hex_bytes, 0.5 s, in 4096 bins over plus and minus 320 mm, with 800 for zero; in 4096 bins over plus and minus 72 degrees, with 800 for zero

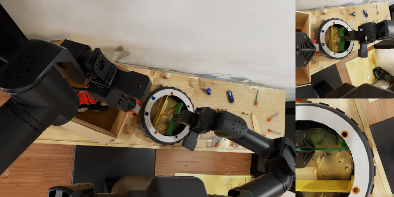R 423 955 -26, 0 100 -1, -92 0 40, 5. L 120 600 28, 52 82 -24, -42 0 -91, 0. Camera 1019, 28 96 7, 96 -28 0

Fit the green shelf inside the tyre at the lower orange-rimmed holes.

8017AD805800800800FFF800800800800800800FFF
